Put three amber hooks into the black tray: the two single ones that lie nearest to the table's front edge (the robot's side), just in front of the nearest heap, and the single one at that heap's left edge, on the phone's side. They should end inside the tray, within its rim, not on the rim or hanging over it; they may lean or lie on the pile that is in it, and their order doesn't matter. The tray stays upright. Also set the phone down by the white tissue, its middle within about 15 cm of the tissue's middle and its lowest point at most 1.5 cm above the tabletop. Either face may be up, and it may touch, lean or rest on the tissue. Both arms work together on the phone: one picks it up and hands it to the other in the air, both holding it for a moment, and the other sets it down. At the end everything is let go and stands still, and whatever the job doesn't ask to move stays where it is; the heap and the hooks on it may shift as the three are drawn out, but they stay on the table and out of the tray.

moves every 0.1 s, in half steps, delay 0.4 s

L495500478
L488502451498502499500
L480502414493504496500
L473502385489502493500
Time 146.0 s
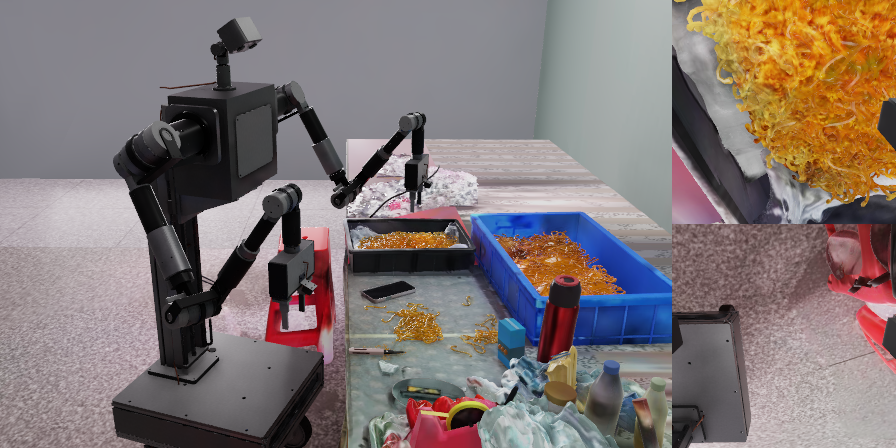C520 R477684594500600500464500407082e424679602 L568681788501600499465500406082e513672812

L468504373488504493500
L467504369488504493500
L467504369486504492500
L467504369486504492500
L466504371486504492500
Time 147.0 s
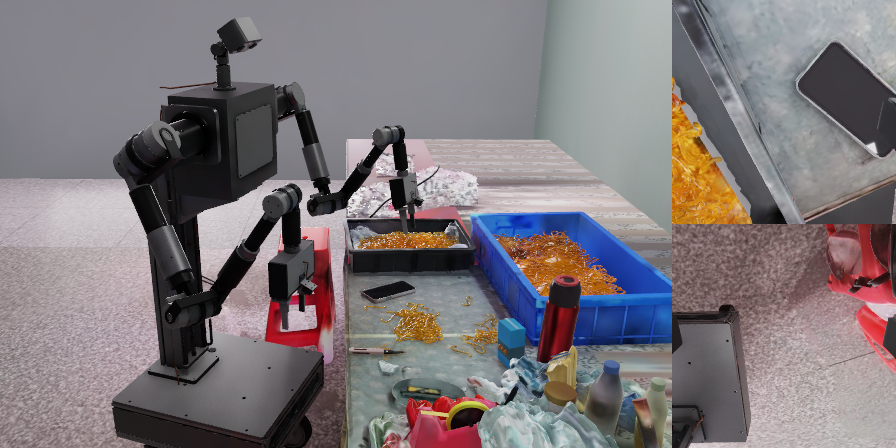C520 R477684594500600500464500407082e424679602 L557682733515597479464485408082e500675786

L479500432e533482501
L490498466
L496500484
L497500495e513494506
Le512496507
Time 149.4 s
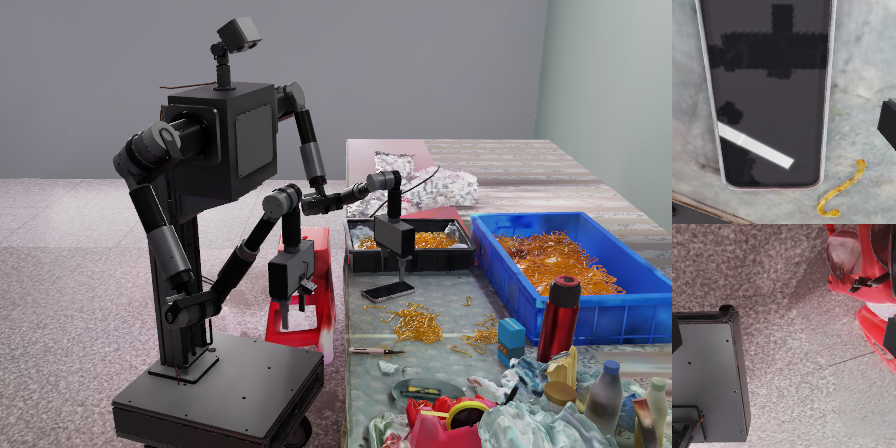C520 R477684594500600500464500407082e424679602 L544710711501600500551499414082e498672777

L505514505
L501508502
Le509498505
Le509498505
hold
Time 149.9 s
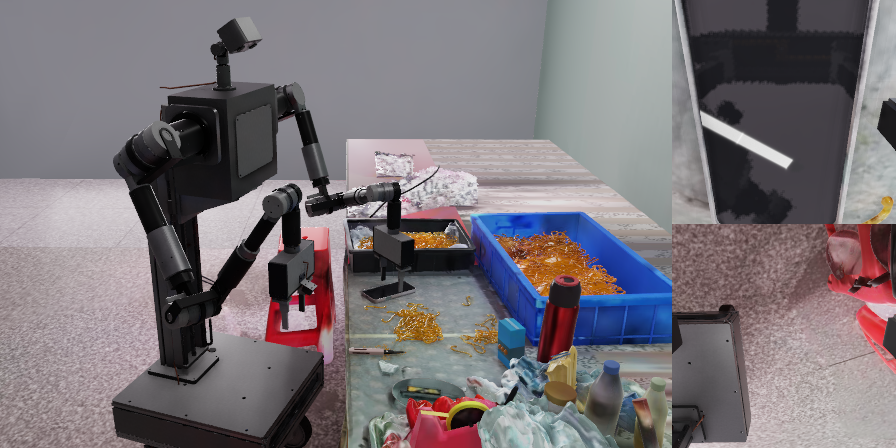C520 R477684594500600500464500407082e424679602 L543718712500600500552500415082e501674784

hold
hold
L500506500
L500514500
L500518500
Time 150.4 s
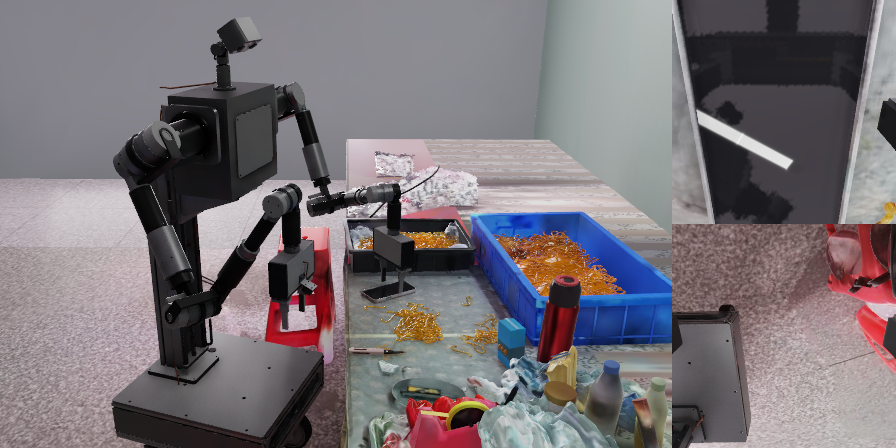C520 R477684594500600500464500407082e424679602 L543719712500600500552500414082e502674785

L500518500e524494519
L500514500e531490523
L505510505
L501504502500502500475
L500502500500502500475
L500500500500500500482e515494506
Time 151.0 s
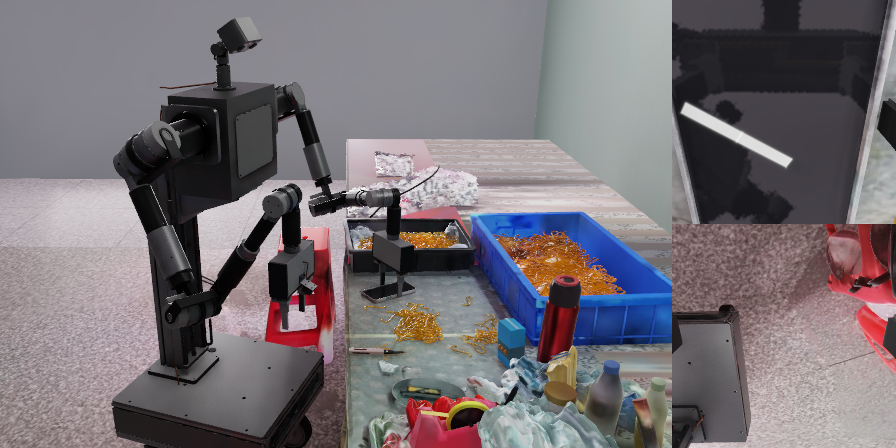C520 R477684594500600500464500407082e424679602 L543723711499600499552500415082e503674787

L500500500500500500482e514494508
L503500503502500499482
hold
hold
hold
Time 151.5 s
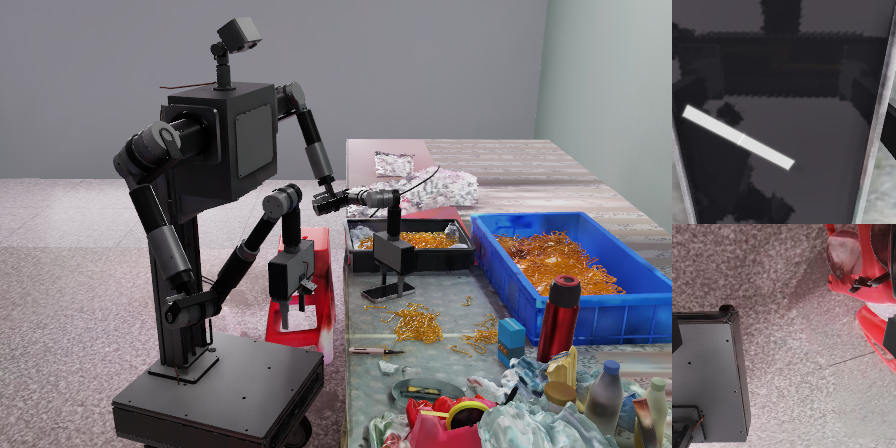C520 R477684594500600500464500407082e424679602 L543723712500600499551499414077e506673789

R511502522501496498500 L500488500
R522506543500490494500 L500474500
R538510576500476485500 L499452496
R551512605501466482500 L499434489e527476491
R556514616502456478500 L498436460498504499490e533460469
R557516619501450473500 L499442435498506499490
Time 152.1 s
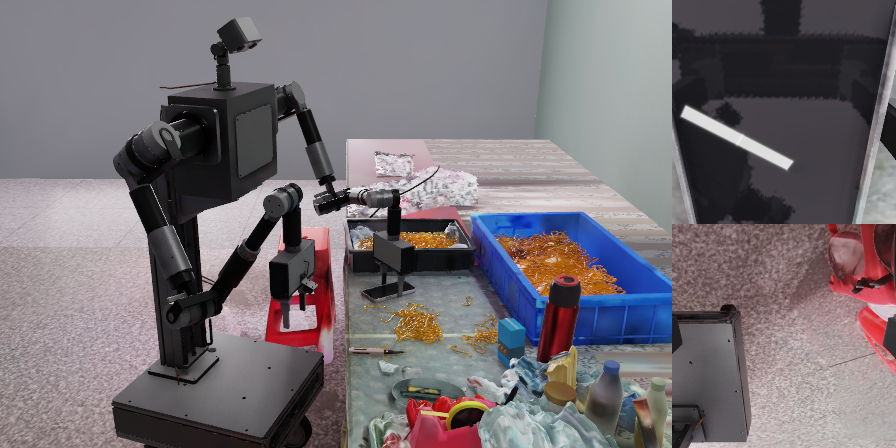C520 R479684598502600500467501406082e424680606 L543721712500600501551500414077e508671788

R555516620501450473500e476518537 L493464417500508500490
R555516620501448473500e474516528 L489484408501510498490
R555516618501452473500 L488492414500508500490e516442440
R553518620502458478500 L490492421500508500490e518440447
R555522618500470485500 L497492443
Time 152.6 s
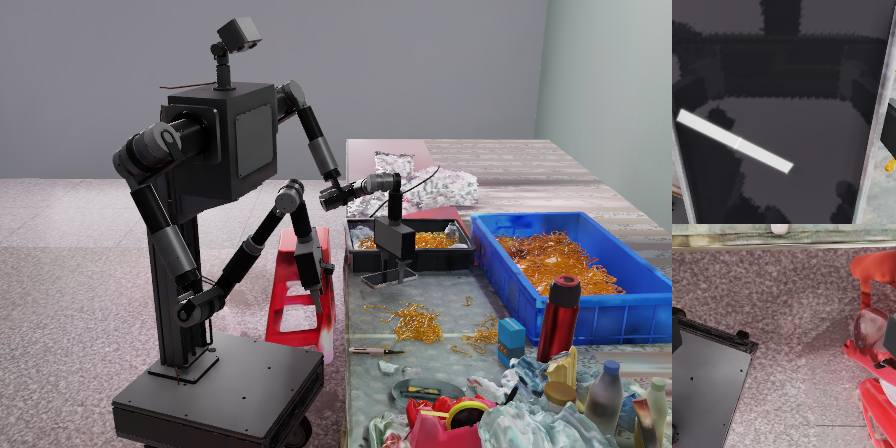C520 R493687625522597505504504400082e423684618 L543708703500600500549500413077e513664780

R556526616500484492500 L498492460
R548532591501492496500 L497496474
R539536564 L498496485e514480495
R524526535 L500498494e518484503
R509514513
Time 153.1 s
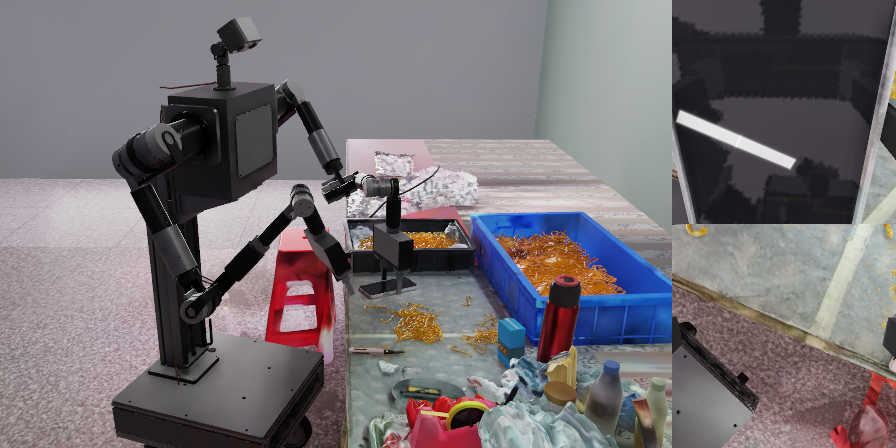C520 R509692657538591517541500409082e420687627 L540706683500600500543500410077e515651766

R503506503
hold
hold
hold
R500514500
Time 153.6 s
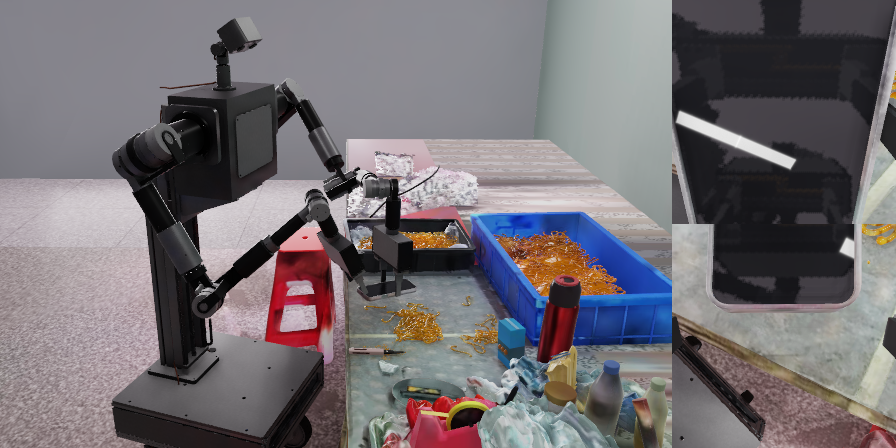C520 R516699669538590519543500410082e422687634 L539706679500600500543500410077e516647763

R502528501
R505534503499498502500
R509534505
R518522509
R527508514
R531502515
R529498514
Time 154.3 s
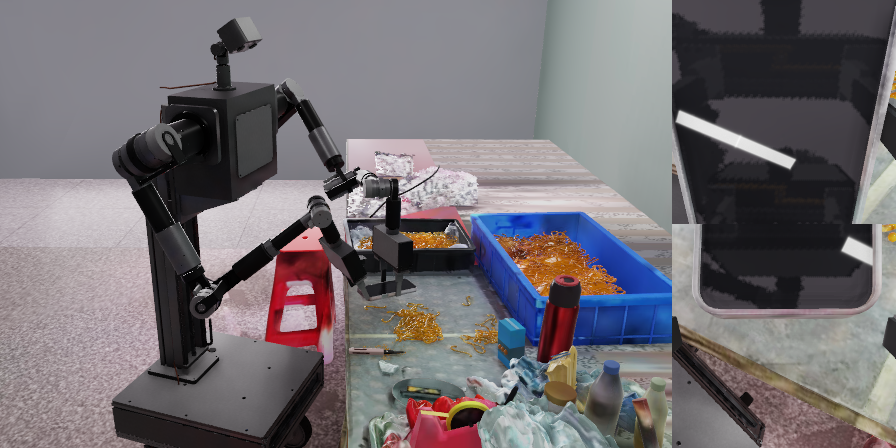C520 R518704670538590519544500410082e421688634 L540706679500600500543500410077e516647763

R514500508500500500476
R503498503500500500476
R500500500500500500480
R502500501501500498480
R500500500500500500480
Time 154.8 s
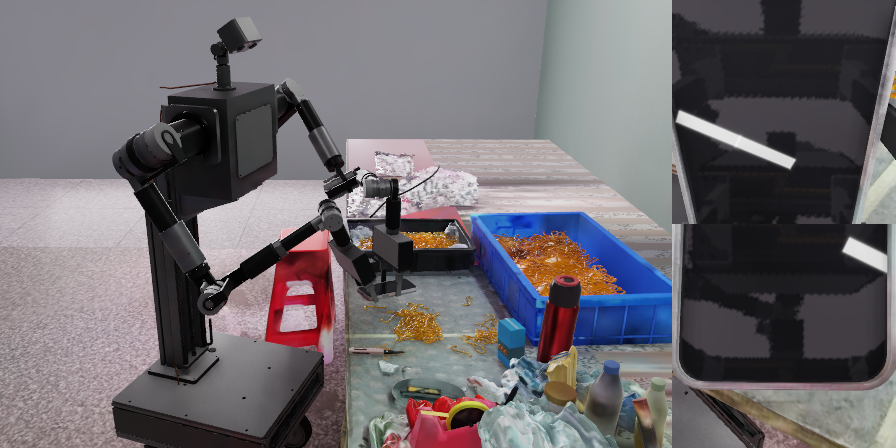C520 R524706673537591519544500410079e425686636 L540706679500600500543500410077e516647763

hold
hold
hold
hold
L500500500500500500514
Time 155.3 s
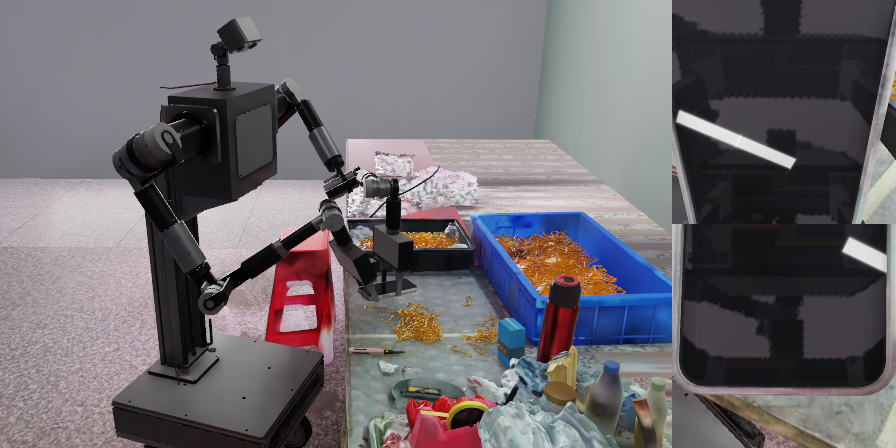C520 R525706673538591519544501410079e425686636 L540706679500600500543500410077e516647763

L500500500500500500506
hold
hold
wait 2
L500478500
L500456500
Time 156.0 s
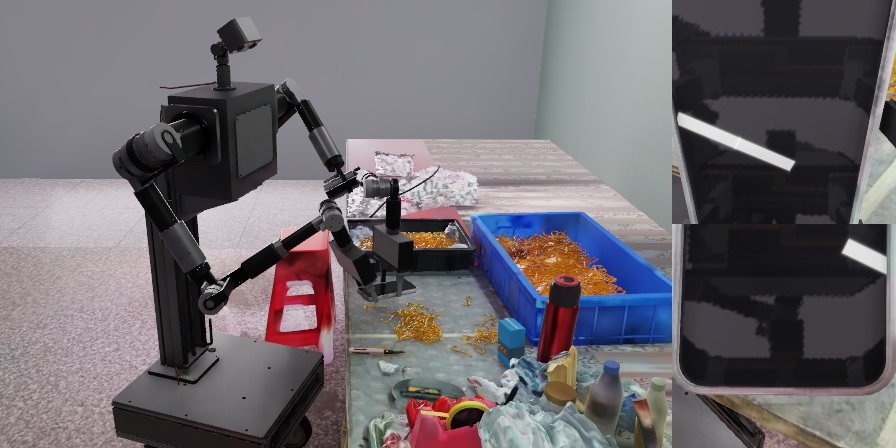C520 R524707673537591519544501410079e425686636 L540706679500600500543500410083e516647763

R510500480 L514464504
R517500459 L522478510
R531502423500508500490 L539486523500516500500
R543502393500516500490 L556492529500534500500e543474532
R546502382500524500490 L556498531500550500460e543474534
R547502378500532500490 L550502530501562498460
R549502379500536500490 L543514524501564498481
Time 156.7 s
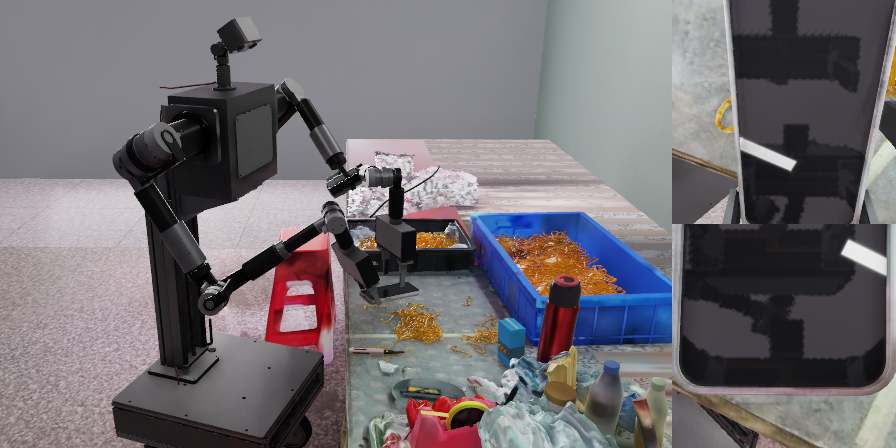C520 R527707667537591518543500410079e426686633 L543698681500600500540500408083e519644764

R549502379500536500490 L537522522500564500491
R548500380500534500490 L526532517500564500500
R548500380500530500490 L521540514501564498500e498512508
R540530397498518499490 L510552509502562499500e487522501
R533560414500510500490 L501564502502560501500
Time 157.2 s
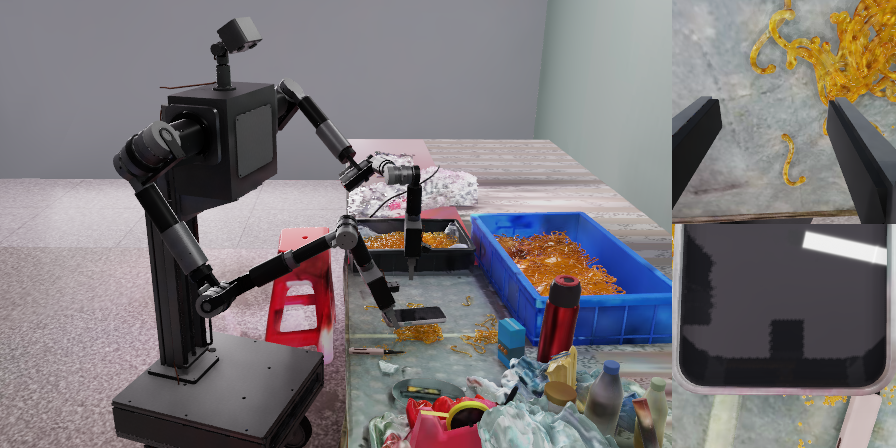C520 R540708635541591508518501402079e431682624 L555699688500600499486499401040e527639771

R515564452 L498556499499532502500
R501560488 L499546502
R498538501 L499530502e479524492
R498520501 L499516502e479522492
R500508500 L497508497
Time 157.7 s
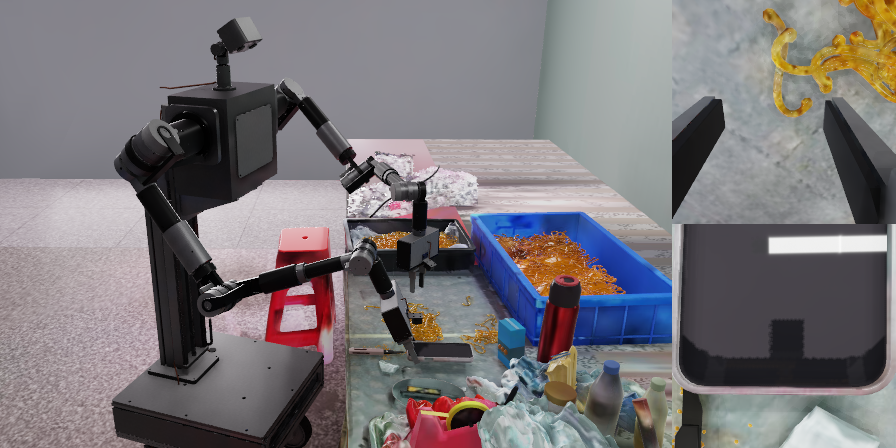C520 R551717608542591499497500400079e436678616 L560712690501600500435500424039e527641773

hold
hold
hold
R500500500500498500514 L508490492500488500500
L517480484500476500500
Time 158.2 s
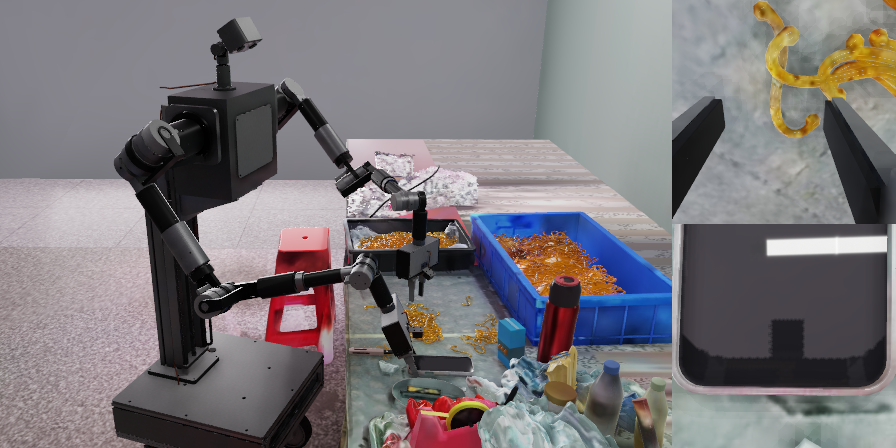C520 R551723607542591499497500400079e434679616 L560718690500600500434500425038e524645772

R500488500 L523488477500468500500
R500476500 L524500473500462500500
R502444501 L512506487500480500500
R500418500 L501508496
R504422499 L500506500
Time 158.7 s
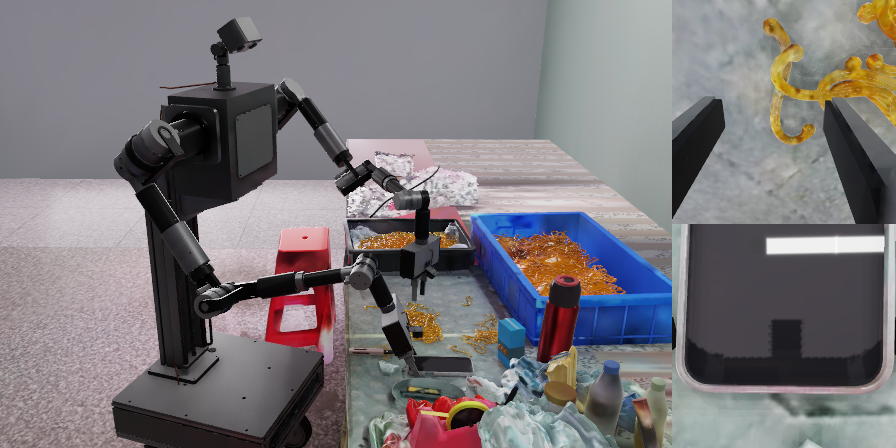C520 R551723607542591499498500400084e435679616 L562717689500600500444500417038e524643770

R505438497
R502468499
R500494500
hold
hold
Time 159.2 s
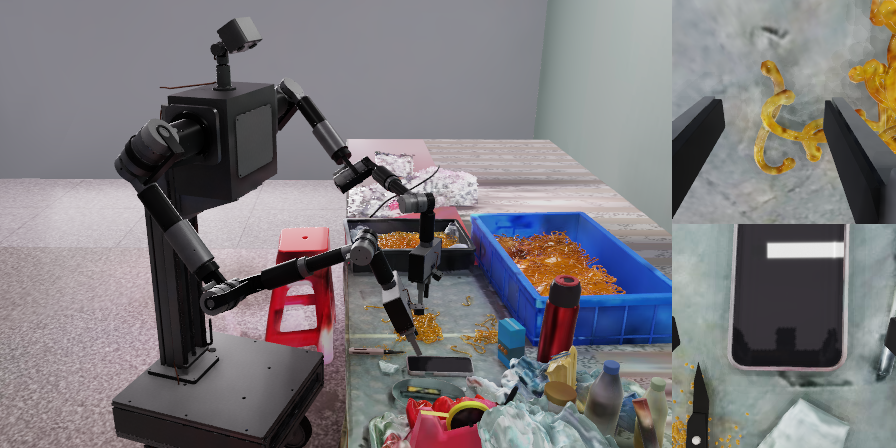C520 R551706607542591499498500400084e439676615 L564718686500600500455500411038e523639765

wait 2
L507504498500482500479
L513506497500464500479
L511510499502454501494
L511510497500450500500
L505518497500468500500
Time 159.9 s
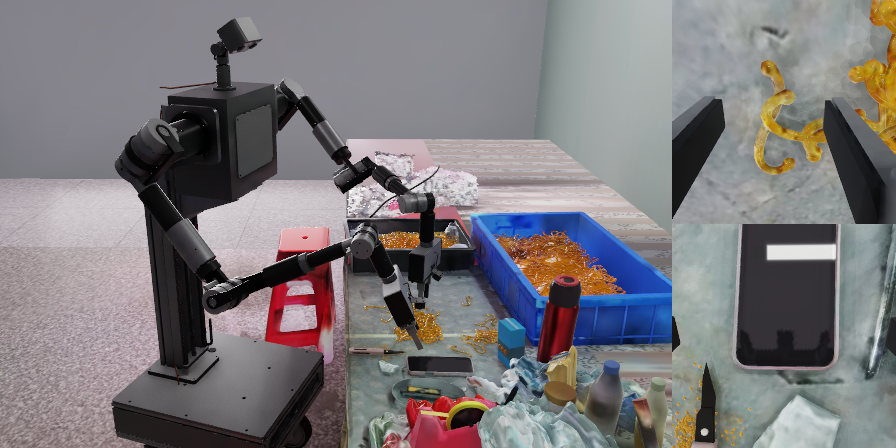C520 R552704607543590499498500400084e440675614 L565718686500600500460500408024e523639764

L502526499500484500500
L501520498500492500500
L500512500e506492500
L498508499e508492502
L501508502
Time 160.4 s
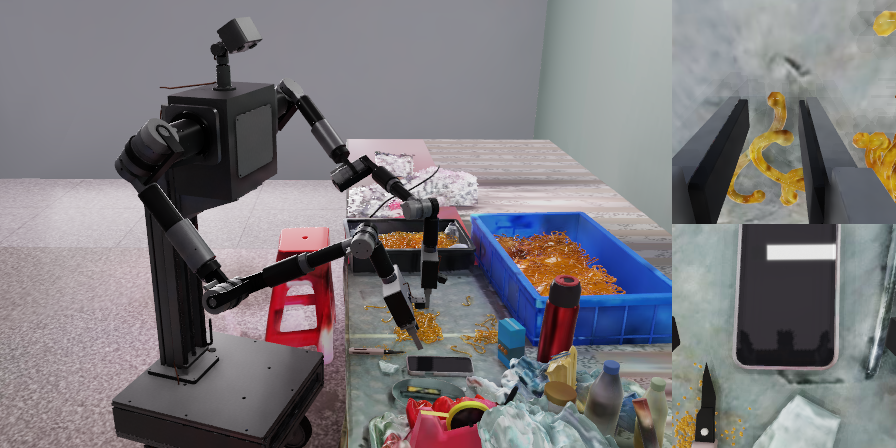C520 R552704607543590499498500400084e440675614 L567722685500600500492500400019e521637761

L501504502500500500481
L500498500500500500481
hold
hold
hold
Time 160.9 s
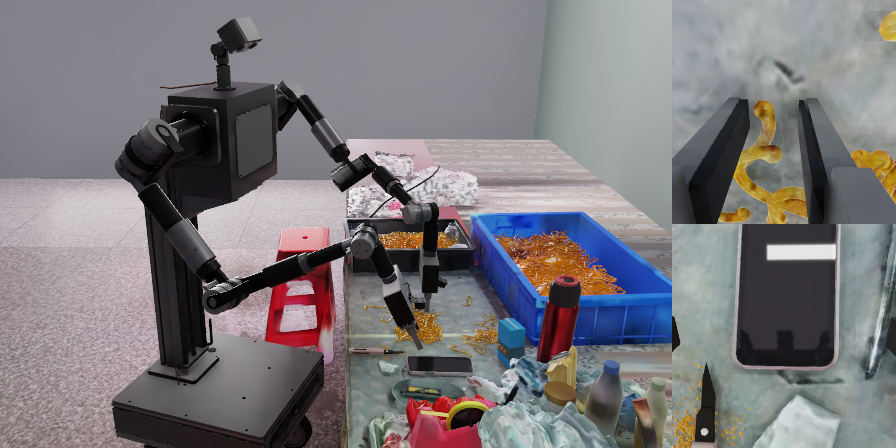C520 R552704607543590499498500400084e440675614 L567724684500600499494499400012e521635760

hold
L503500511
L508500523
L509498527
L507494527
L506486518
L502476507
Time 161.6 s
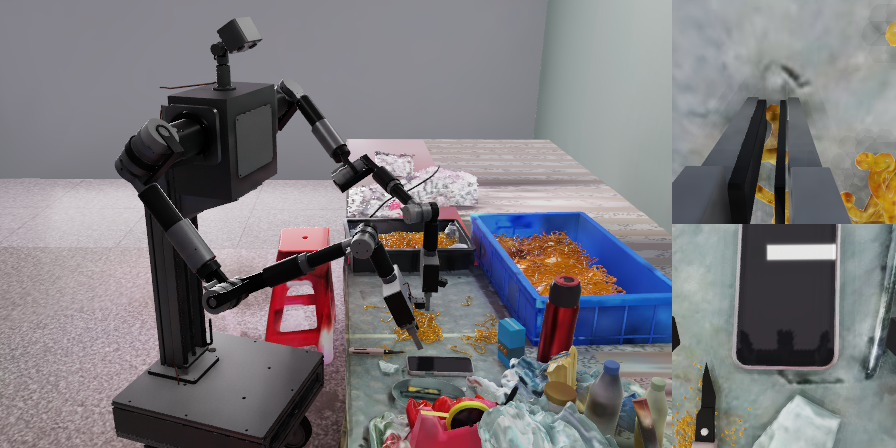C520 R552704607543590499498500400084e440675614 L568724687500600499494499400005e522637763

L501486502
hold
hold
hold
L504484518
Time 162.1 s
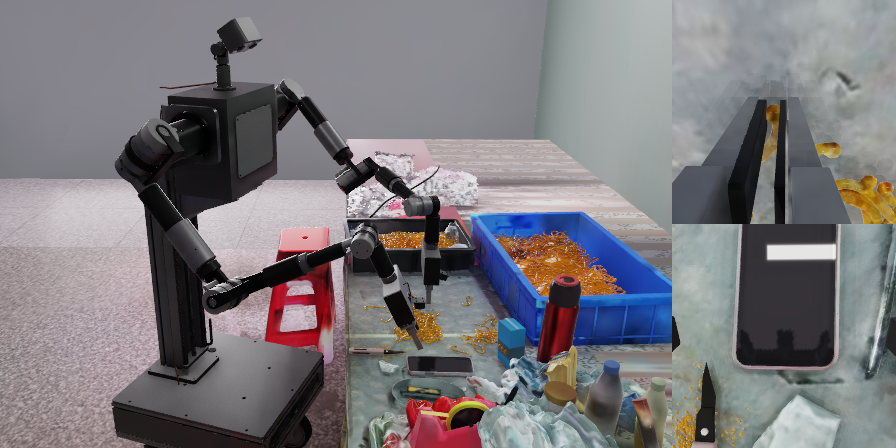C520 R552704607543590499498500400084e440675614 L569721691500600500494500400005e525640769

L505470536
L510450565
L512432588500502500496
L516432602500504500496
L517434608498506499496
L519444615499506498496
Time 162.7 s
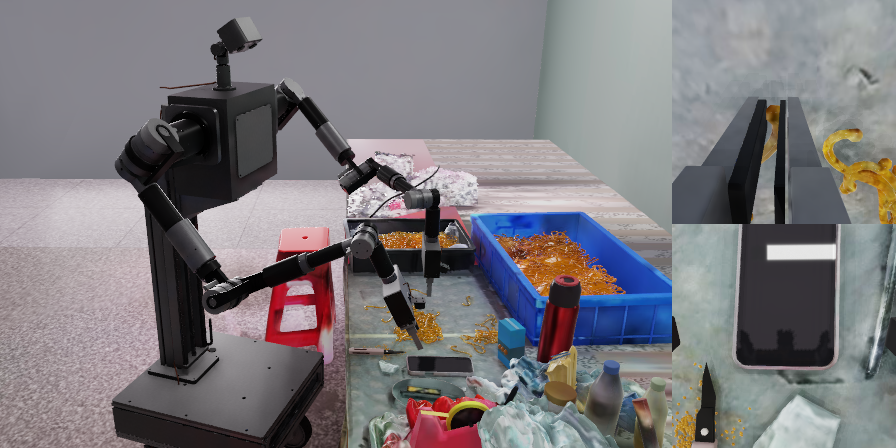C520 R552704607543590499498500400084e440675614 L569714698500600500493500400005e528643778

L521454624501504498496
L518470627500504500496e501524598
L517484629500504500496e492526599
L515504628500504500496
L517514631500504500496
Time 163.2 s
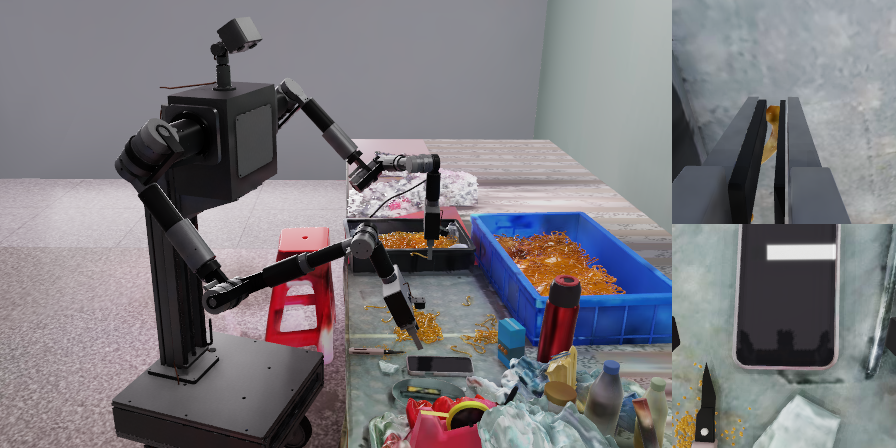C520 R552704607543590499498500400084e440675614 L573698725501600500489500401005e535648802

L514530620
L514542609500502500496
L509538577
L504530549e479516532
L501516519502500501521e488512507
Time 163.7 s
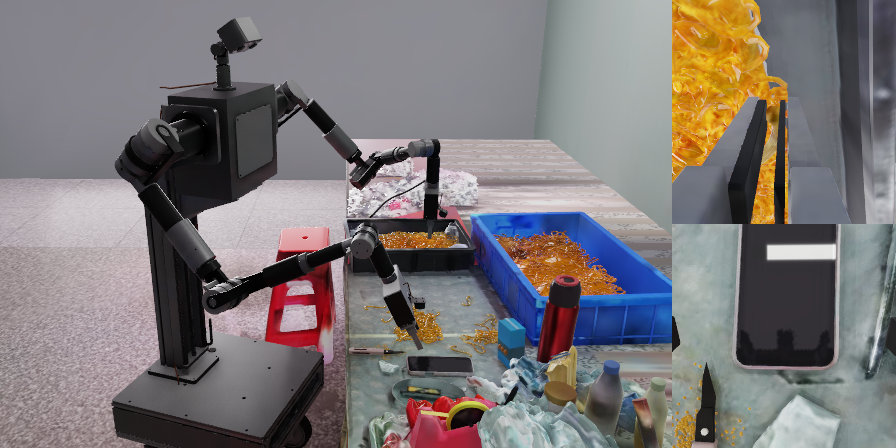C520 R552704607543590499498500400084e440675614 L577697759500600500485500401005e533653829

L499504504500500500521
L500498500500500500506
hold
hold
hold
